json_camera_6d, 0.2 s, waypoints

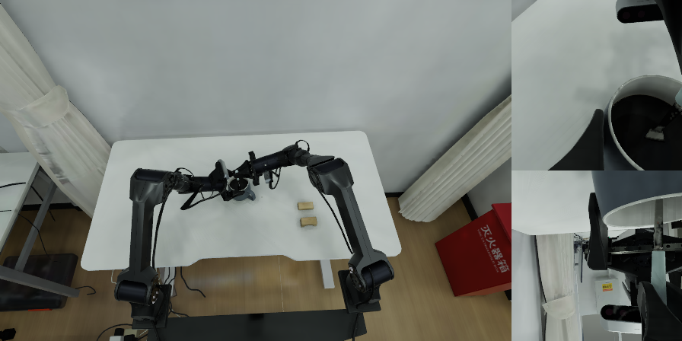R -72 13 1083, -92 31 24, 12 81 -57, 11. L -71 51 1141, 83 2 55, 33 79 -52, 84. Camera 1079, -1 -52 -85
{"right": {"position": [-0.072, 0.013, 1.083], "rotation": [0.373, 0.499, 0.782, 0.125, 0.809, -0.575], "gripper": 0.011}, "left": {"position": [-0.071, 0.051, 1.141], "rotation": [0.445, -0.612, -0.654, 0.328, 0.791, -0.517], "gripper": 0.084}}

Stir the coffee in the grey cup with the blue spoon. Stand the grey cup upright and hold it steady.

{"right": {"position": [-0.060, 0.011, 1.094], "rotation": [0.396, 0.564, 0.724, 0.067, 0.769, -0.636], "gripper": 0.000}, "left": {"position": [-0.071, 0.052, 1.141], "rotation": [0.446, -0.612, -0.653, 0.329, 0.790, -0.517], "gripper": 0.070}}
